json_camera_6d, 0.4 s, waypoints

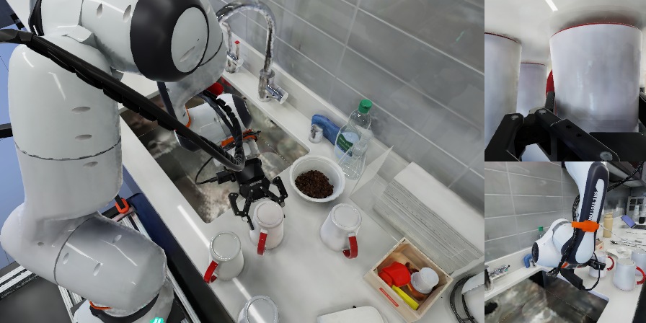R 65 155 792, 35 92 -17, 93 -31 20, 79. Camera 805, 0 -58 -82
{"arm": {"position": [0.065, 0.155, 0.792], "rotation": [-0.137, 0.225, 0.965, 0.928, -0.312, 0.204], "gripper": 0.079}}

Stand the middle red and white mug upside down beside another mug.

{"arm": {"position": [0.061, 0.156, 0.801], "rotation": [-0.144, 0.207, 0.968, 0.934, -0.295, 0.202], "gripper": 0.088}}
